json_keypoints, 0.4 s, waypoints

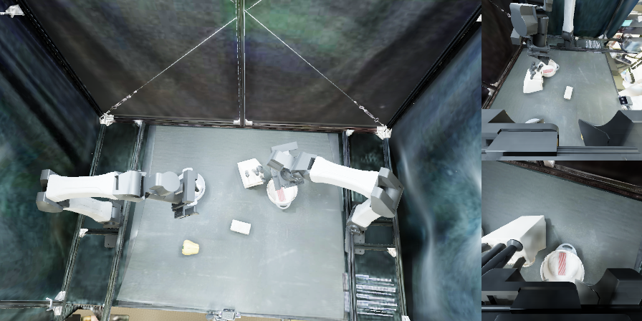R 127 -185 106, 28 16 -95, 29 -95 -7, 55. L 20 121 239, 4 -75 -66, -100 -5 -1, 74. Camera -277 -51 1341, 38 2 -93, 3 -100 -1
{"right": {"points": [93.0, -203.1, 219.3, 115.7, -148.8, 108.2, 137.4, -220.3, 102.9]}, "left": {"points": [14.8, 210.8, 318.2, -26.8, 118.3, 238.6, 67.1, 123.4, 239.2]}}

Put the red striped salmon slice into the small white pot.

{"right": {"points": [92.4, -202.9, 232.8, 116.7, -143.9, 124.5, 138.5, -215.0, 116.5]}, "left": {"points": [14.8, 210.7, 318.2, -26.8, 118.4, 238.5, 67.1, 123.4, 239.2]}}
